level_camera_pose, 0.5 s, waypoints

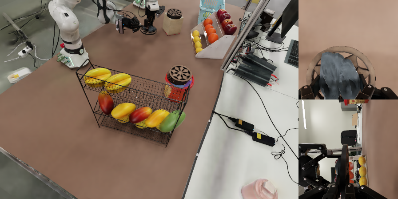R -9 728 1234, 91 -1 -41, 1 100 -1, 10. L 46 719 1209, 0 100 0, -43 0 -90, 75. Camera 871, 5 81 58, 100 -6 0
R498682559591499459501600499010 L511680552500600500457500410075

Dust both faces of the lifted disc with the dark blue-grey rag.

R498683559591500459514594532000 L506676536500600500459500409035
